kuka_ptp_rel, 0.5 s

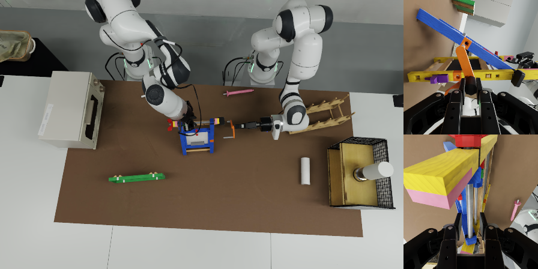R joints 11 3 18 -101 20 111 109, 490 -9 293, -4 34 -94, -100 -10 0, 31. L joints 14 11 -7 -140 -84 89 46, 464 204 155, 11 -99 -1, 26 2 96, 20. Camera 875 42 1449, -27 -1 -96, -4 100 0

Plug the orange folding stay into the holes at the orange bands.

R: PTP_REL {A1 0.34, A2 0.26, A3 -0.06, A4 -0.76, A5 0.03, A6 1.04, A7 -0.09}
R: GRIP(31.4)
L: PTP_REL {A1 -0.09, A2 -0.27, A3 0.08, A4 -0.07, A5 0.00, A6 0.00, A7 0.00}
L: GRIP(0.1)
